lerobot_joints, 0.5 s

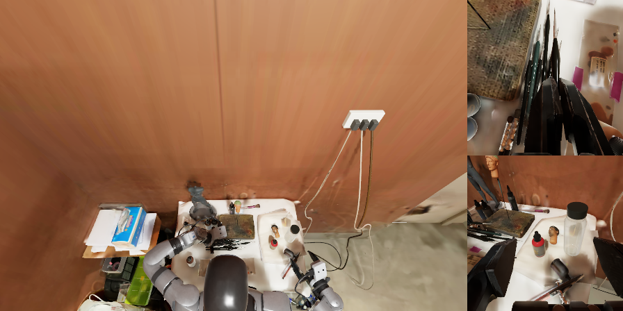R joints 15 -15 -70 -38 23 47 79, 171 -281 184, 90 37 -25, 37 -93 -6, 80. L joints -76 68 -78 -15 -63 35 -28, 257 44 80, 6 -64 -77, -97 -22 11, 4. Camera -54 -10 1087, 65 1 -76, 1 -100 0
{"right_j1.pos": 14.6, "right_j2.pos": -14.8, "right_j3.pos": -69.9, "right_j4.pos": -38.1, "right_j5.pos": 22.6, "right_j6.pos": 46.7, "right_j7.pos": 79.4, "right_grip.pos": 100, "left_j1.pos": -76.0, "left_j2.pos": 67.7, "left_j3.pos": -77.7, "left_j4.pos": -14.7, "left_j5.pos": -63.5, "left_j6.pos": 35.2, "left_j7.pos": -27.6, "left_grip.pos": 6}

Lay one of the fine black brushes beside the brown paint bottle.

{"right_j1.pos": 14.6, "right_j2.pos": -14.8, "right_j3.pos": -69.9, "right_j4.pos": -38.1, "right_j5.pos": 22.6, "right_j6.pos": 46.7, "right_j7.pos": 79.4, "right_grip.pos": 100, "left_j1.pos": -75.5, "left_j2.pos": 75.2, "left_j3.pos": -77.2, "left_j4.pos": -13.9, "left_j5.pos": -63.5, "left_j6.pos": 33.2, "left_j7.pos": -31.8, "left_grip.pos": 0}
